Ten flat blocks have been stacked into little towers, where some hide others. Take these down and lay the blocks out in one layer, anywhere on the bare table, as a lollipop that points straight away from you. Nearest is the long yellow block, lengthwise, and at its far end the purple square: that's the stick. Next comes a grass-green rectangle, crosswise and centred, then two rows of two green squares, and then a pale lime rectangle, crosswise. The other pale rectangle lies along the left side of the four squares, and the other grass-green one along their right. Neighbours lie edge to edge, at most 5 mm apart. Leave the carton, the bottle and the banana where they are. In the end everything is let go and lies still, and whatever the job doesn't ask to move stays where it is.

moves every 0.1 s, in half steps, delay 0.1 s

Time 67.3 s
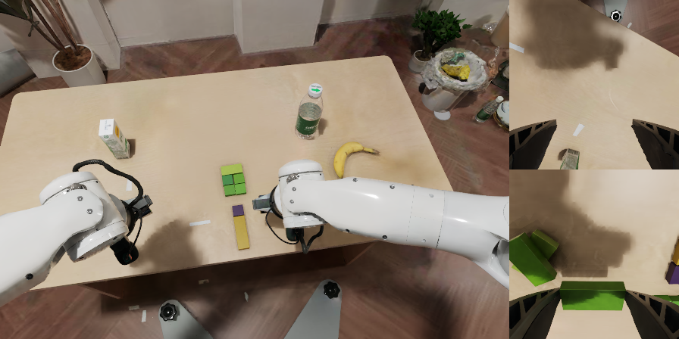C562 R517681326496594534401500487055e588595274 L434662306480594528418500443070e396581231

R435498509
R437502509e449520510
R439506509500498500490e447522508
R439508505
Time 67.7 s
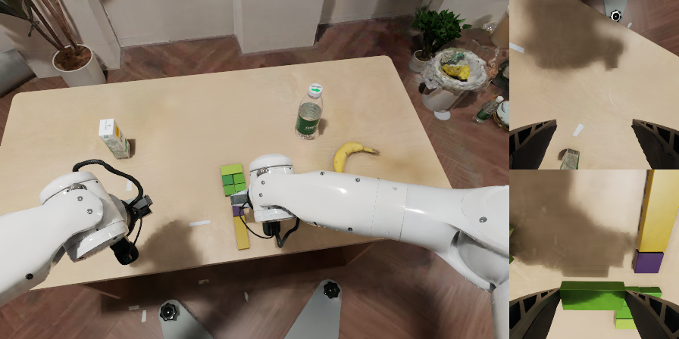C562 R505681329495594534401500485055e578597277 L434662306480594528418500443070e396581231

R463504504
R472508503500498500490
R475514503
R473514503500498502490
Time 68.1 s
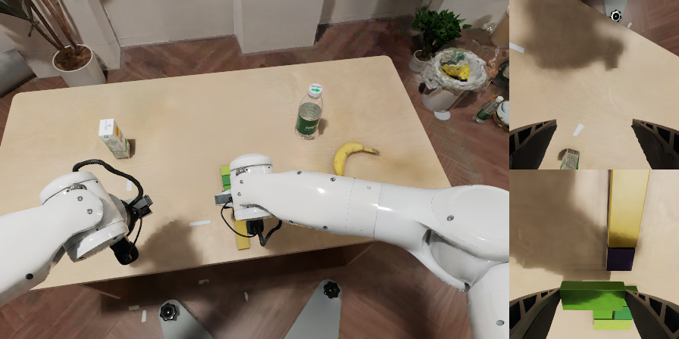C562 R496683330495594534401500484055e570600278 L434662306480594528418500443070e396581231

R480512502
R486510502500498500490
R486510500
R488508501
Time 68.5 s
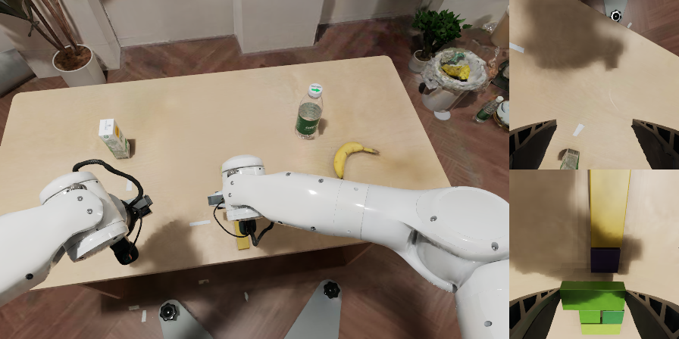C562 R493685330494594533401499483055e567601278 L434662306480594528418500443070e396581231

R486508500
R488508503502498500490
R492506501
hold
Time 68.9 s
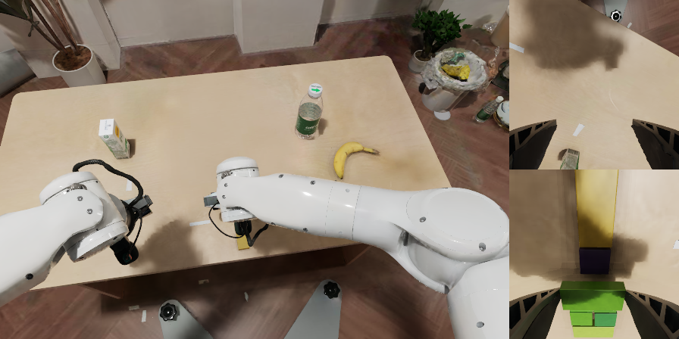C562 R491686330493594534402499483055e565602278 L434662306480594528418500443070e396581231

hold
hold
R500506500
R500512500
R500516500
